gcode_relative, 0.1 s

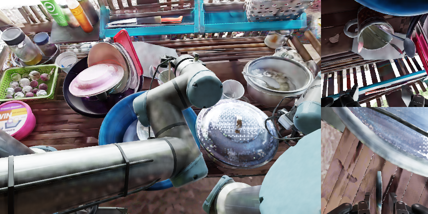R 335 -438 70, -16 -6 -98, 87 45 -17, 36. L 532 -25 246, 79 19 -58, -7 97 23, 76. Camera 66 -17 768, 46 6 -89, 8 -100 -3

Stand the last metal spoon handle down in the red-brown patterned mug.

T1 G91 G1 X-0.8 Y-0.4 Z-3.8 A0.0 B0.0 C0.0 S36.4
T2 G91 G1 X0.0 Y0.0 Z0.0 A0.0 B0.0 C0.0 S75.1
